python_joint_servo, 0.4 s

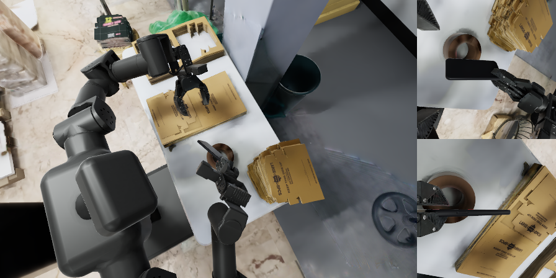R joints -29 -38 46 -134 27 33 77, 362 23 197, 13 56 -82, 79 43 43, 10. L joints -13 58 4 -127 21 66 -89, 347 227 281, -3 -75 -66, -91 -25 33, 108. Camera 242 -102 1030, 12 27 -96, 91 -42 0
right.servo_j([-0.514, -0.670, 0.802, -2.341, 0.480, 0.580, 1.340])
right.gripper.move(0.010)
left.servo_j([-0.225, 1.016, 0.074, -2.225, 0.373, 1.158, -1.553])
left.gripper.move(0.108)

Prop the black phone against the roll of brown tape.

right.servo_j([-0.321, -0.590, 0.601, -2.257, 0.186, 0.972, 1.412])
right.gripper.move(0.000)
